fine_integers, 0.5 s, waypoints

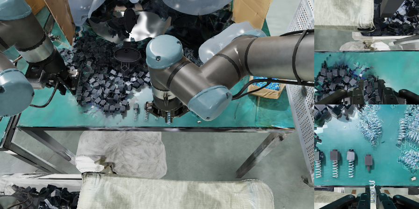R 322 18 55, 0 0 -100, 0 -100 0, 11. L 371 323 141, 0 0 -100, 1 100 0, 28. Camera -1 -10 716, 49 9 -87, 5 -100 -7
32169,1758,5526,31367,12,-29,1087,37106,32348,14121,99,31413,38,2790

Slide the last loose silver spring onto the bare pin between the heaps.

31916,2274,4434,31380,6,-16,31,37104,32351,14121,103,31410,36,2821
